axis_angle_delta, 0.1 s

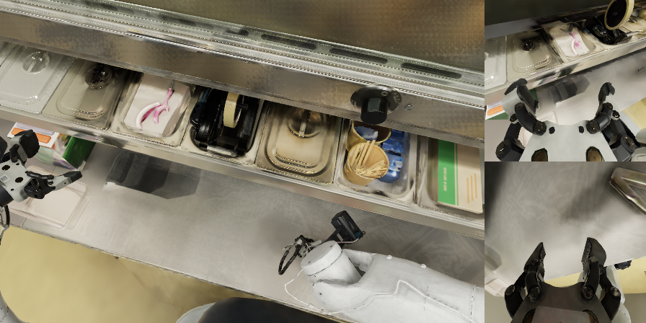R 344 -98 52, 32 6 -95, -59 -77 -25, 73. L 356 452 301, 89 -36 -29, -37 -93 1, 120. Camera 182 27 864, 41 11 -91, 26 -97 0

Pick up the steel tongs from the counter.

right position: -0.7 -1.3 0.2; rotation: 0.10 -0.09 0.99 5.0; gripper: 7.4
